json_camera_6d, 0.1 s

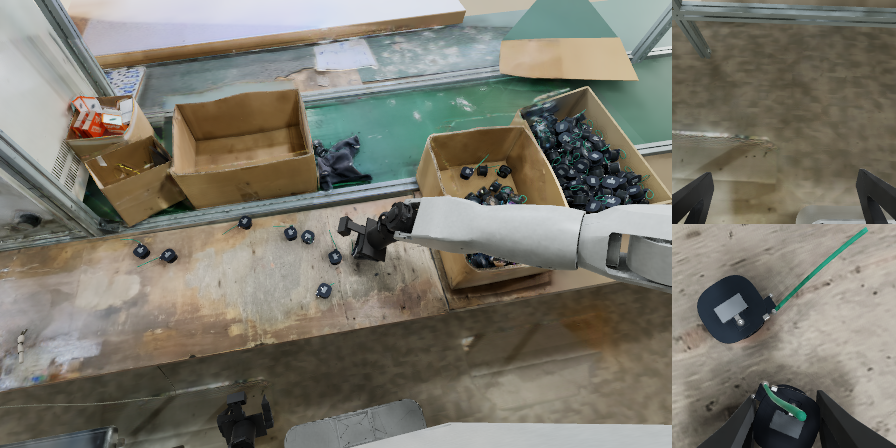R 62 72 905, -45 39 81, 18 -84 51, 36. L -244 502 928, -14 -21 97, 98 -19 10, 89. Base. Head -12 58. Camera 837, -1 -51 -86
{"right": {"position": [0.062, 0.072, 0.905], "rotation": [-0.876, -0.374, -0.304, 0.184, -0.842, 0.507], "gripper": 0.036}, "left": {"position": [-0.244, 0.502, 0.928], "rotation": [-0.161, -0.958, -0.236, 0.977, -0.189, 0.099], "gripper": 0.089}, "base": [0.000, 0.000, 0.000], "head": [-0.211, 1.017]}

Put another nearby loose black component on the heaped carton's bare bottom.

{"right": {"position": [0.062, 0.072, 0.902], "rotation": [-0.881, -0.372, -0.293, 0.186, -0.840, 0.509], "gripper": 0.000}, "left": {"position": [-0.245, 0.503, 0.928], "rotation": [-0.162, -0.958, -0.236, 0.977, -0.189, 0.100], "gripper": 0.089}, "base": [0.000, 0.000, 0.000], "head": [-0.211, 1.017]}
